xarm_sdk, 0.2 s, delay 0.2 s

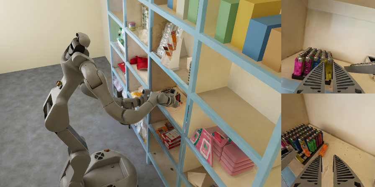R 681 -81 60, 62 46 -63, 62 -78 4, 36. L 618 11 78, 99 8 -15, 12 -97 23, 22. Base. Camera -183 -1477 1269, 30 77 -56, 93 -37 0
right.set_servo_cartesian([681.4, -81.2, 59.6, 176.5, -51.0, 41.1])
right.set_gripper_position(258)
left.set_servo_cartesian([617.8, 11.1, 78.4, 121.9, -74.0, 63.9])
left.set_gripper_position(153)
base.move(0.0, 0.0, 0.0)

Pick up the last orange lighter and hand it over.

right.set_servo_cartesian([682.9, -79.4, 56.0, 179.2, -50.3, 38.8])
right.set_gripper_position(270)
left.set_servo_cartesian([619.3, 11.3, 77.4, 121.8, -74.0, 64.0])
left.set_gripper_position(76)
